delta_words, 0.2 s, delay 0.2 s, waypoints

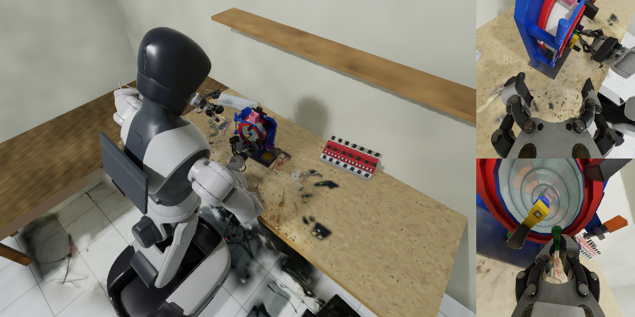R 103 1022 950, 60 1 80, 54 -74 -40, 8. L -101 933 1094, 82 53 -21, -13 -18 -97, 99. Camera 1164, 0 77 63, 100 0 0

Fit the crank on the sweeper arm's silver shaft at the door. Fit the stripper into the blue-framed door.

R right 0 tipaway 0 open 10 L right 0 tipleft 1 open 1
